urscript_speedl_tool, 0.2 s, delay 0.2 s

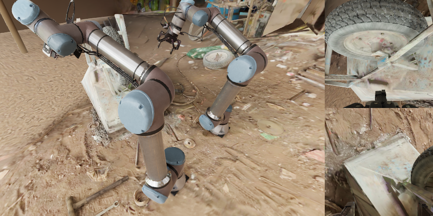R 10 313 1081, -44 90 1, -90 -44 -4, 88. L -441 229 840, -1 60 80, 34 75 -56, 1. Camera 874, 0 59 81, 100 1 0

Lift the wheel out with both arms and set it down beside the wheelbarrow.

speedl(in_tool([0.045, 0.265, 0.099, -0.09, 0.21, 1.24]), a=5) # right
rq_move(0) # right
speedl(in_tool([-0.005, -0.108, 0.224, -0.16, 0.24, -0.14]), a=5) # left
rq_move(254) # left
